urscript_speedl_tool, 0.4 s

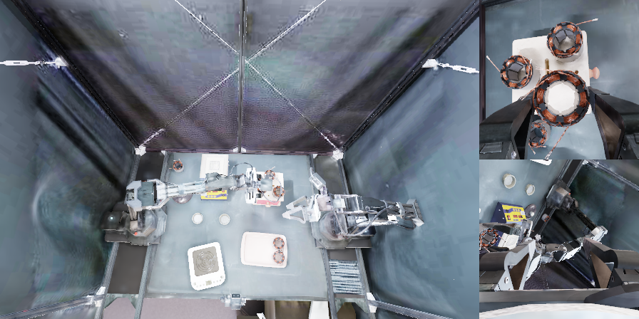R 180 758 172, -89 46 4, -41 -75 -53, 65. L 117 954 322, 63 76 14, -4 22 -98, 57. Camera 1151, 1 90 44, 100 -1 0

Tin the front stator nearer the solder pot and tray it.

speedl(in_tool([0.000, 0.000, 0.000, 0.00, 0.00, 0.00]), a=5) # right
rq_move(0) # right
speedl(in_tool([0.017, 0.037, -0.080, 0.01, 0.15, 0.71]), a=5) # left
rq_move(83) # left
